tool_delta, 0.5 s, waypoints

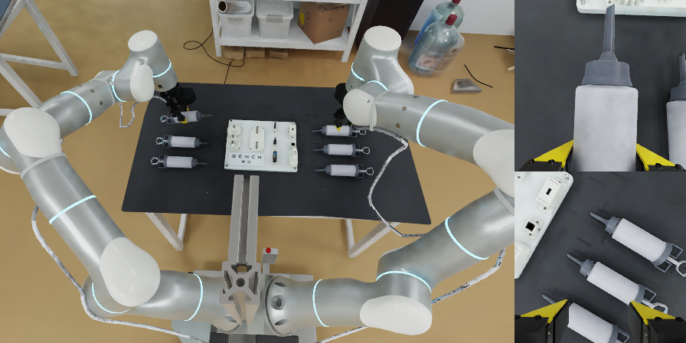R 345 847 684, 0 100 0, 88 0 47, 49. L -282 965 811, 19 98 0, -3 0 -100, 43. Camera 1034, 2 87 49, 100 -3 0

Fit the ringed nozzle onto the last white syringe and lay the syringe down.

R500500500500500500501 L488499531499485500484
